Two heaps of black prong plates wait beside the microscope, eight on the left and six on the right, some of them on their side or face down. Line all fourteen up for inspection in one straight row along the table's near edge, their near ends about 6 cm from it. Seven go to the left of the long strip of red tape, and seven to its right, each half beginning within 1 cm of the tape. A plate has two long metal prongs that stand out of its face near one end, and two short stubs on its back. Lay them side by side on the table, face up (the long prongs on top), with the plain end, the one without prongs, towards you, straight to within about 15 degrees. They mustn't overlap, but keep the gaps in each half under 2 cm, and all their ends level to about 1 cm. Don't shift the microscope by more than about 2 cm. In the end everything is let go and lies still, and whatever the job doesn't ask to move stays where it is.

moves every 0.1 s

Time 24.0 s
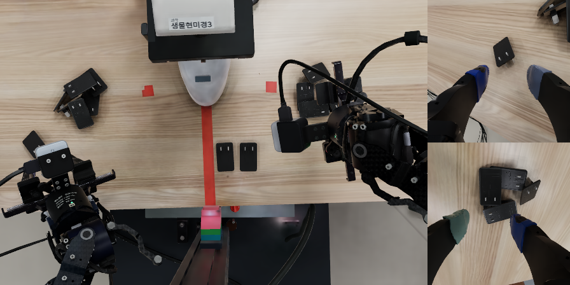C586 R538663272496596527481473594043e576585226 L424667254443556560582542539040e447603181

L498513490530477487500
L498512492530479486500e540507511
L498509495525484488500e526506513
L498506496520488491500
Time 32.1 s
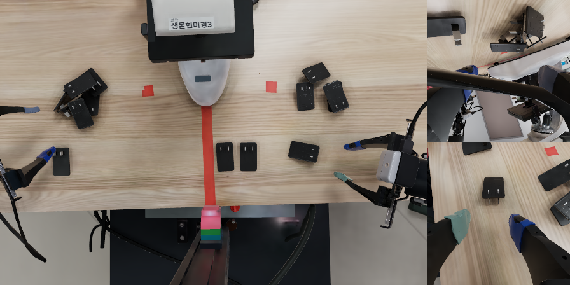C586 R544668253418554520524500597041e573592220 L427665267561567543470469590063e428606208

hold
hold
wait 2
R488506506501498500500 L509508506
R476513511501497501500 L518517511
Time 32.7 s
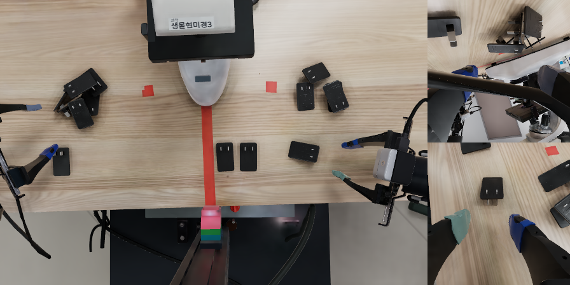C586 R541670254419555519523500597041e572593221 L429666269561566545469468590063e430607209

R471515511 L520519513
R474515508 L517518511
R483512505 L512513508e515505516
R487509504 L510510505e515505514
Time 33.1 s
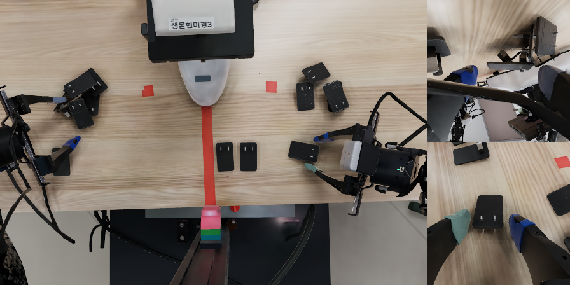C586 R532675256417553519522500598041e566598224 L435673272561567543470469590063e434609215

R494504502 L505503506502498499495
R498501500 L501500503501500500495
R501500500500500499484 L500500500500500500484
R500500500500500500484 L499500500500500501487
